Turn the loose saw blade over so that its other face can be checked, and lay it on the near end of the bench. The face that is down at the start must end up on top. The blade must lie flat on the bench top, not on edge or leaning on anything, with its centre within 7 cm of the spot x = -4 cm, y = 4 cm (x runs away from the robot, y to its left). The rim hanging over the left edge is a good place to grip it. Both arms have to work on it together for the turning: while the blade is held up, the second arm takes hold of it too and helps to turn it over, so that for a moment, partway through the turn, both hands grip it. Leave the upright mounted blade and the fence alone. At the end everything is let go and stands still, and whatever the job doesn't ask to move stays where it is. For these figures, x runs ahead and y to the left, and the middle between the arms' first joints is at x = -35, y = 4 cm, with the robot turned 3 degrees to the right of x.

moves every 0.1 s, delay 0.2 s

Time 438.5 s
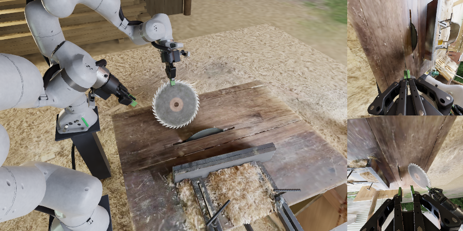C546 R458651419557581516466506594030e410559296 L501670473517584449528446421004e392559466

R489497510500500497500 L511486479512500503497
R491498510500500496500 L509484477512500503497
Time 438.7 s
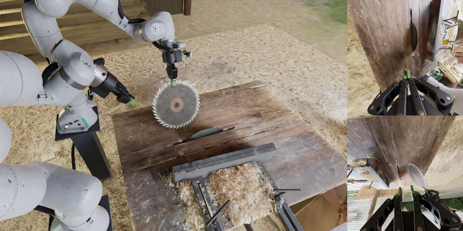C546 R457650420558580516466506594030e410559298 L502669471515587453530451418004e390559465

R491496512500500495500 L505483479513499504497
R491497511500501496500 L506482478512500503497
